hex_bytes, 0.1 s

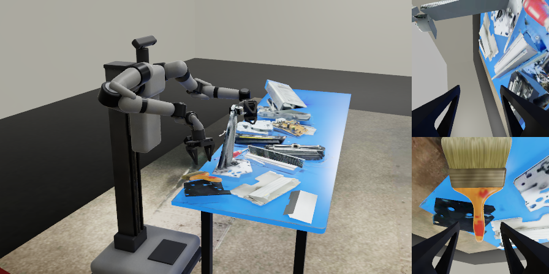R -13 719 1676, 16 95 -25, 85 -1 53, 63. L 240 651 2066, 11 25 -96, 5 96 26, 63. Base. Camera 830, 0 34 94, 100 0 0

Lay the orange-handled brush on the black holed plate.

81C7FB82E80481A7D76138008008008008008004DD800800800
